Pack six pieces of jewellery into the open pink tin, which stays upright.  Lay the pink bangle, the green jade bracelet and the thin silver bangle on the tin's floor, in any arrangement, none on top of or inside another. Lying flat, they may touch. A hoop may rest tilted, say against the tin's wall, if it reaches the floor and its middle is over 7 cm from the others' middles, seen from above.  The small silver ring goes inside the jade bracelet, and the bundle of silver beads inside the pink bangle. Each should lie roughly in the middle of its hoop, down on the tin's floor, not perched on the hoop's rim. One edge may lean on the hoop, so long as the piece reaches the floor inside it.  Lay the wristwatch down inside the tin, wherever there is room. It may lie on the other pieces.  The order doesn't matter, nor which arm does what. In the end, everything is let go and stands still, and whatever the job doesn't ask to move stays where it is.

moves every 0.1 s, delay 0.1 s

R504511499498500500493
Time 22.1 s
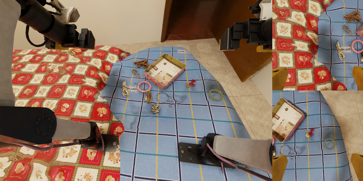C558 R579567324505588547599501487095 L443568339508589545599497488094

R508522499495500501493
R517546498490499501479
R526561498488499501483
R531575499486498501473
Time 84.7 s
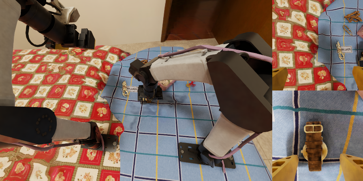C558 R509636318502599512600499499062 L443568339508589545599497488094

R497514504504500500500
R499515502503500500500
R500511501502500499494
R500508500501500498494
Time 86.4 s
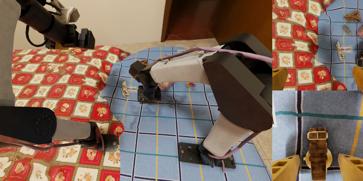C558 R508638320499599515600501498057 L443568339508589545599497488094

R499500501500500500460
R499500501500500500462
R499500501501500500466
R499500501501500500466
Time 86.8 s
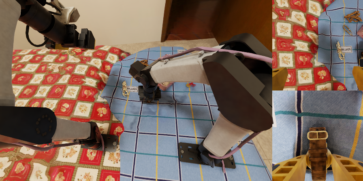C558 R508638320499599515600501498035 L443568339508589545599497488094

R500500501501500500466
R500490501
R500480500
R501458506
R502437512
R511433532503486502490
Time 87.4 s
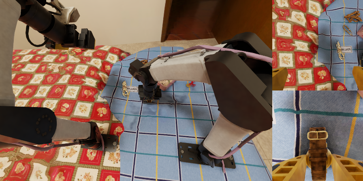C558 R508634319501599513600499498035 L443568339508589545599497488094

R522440547502472501490
R535461558501461499490
R537478561499454497490
R532493559498449496490
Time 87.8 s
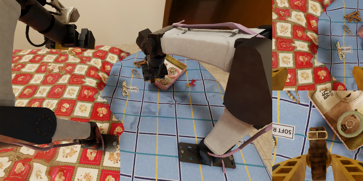C558 R514615337495598518599503516035 L443568339508589545599497488094

R527498557498448497490
R520504547499455498490
R515509537500464500490
R509512522500474500490
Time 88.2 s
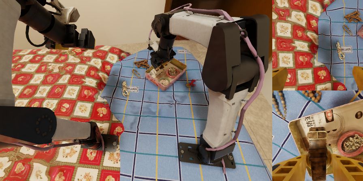C558 R524616358492599513585500553035 L443568339508589545599497488094

R504511515500481501490
R501505509501487501490
R499498507502492502490
R498495505502495502490
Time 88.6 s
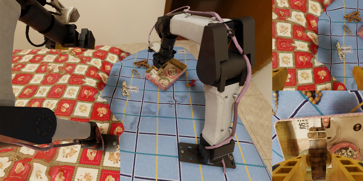C558 R526621361491599509575500567035 L443568339508589545599497488094

R498494505502497503490
R498494505502498503490
R499495505502498502490
R499495505502498502490
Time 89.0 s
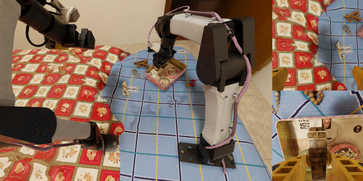C558 R526621362491599509573501568036 L443568339508589545599497488094

R499495505502499502490
R499495505
R499495505
R499495505
R499495505
R499496505
R500497503
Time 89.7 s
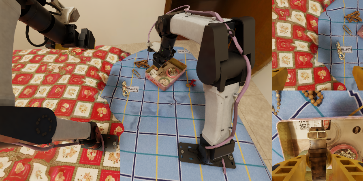C558 R526621362490599510573501568036 L443568339508589545599497488094

hold
hold
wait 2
R501508502
R503517503
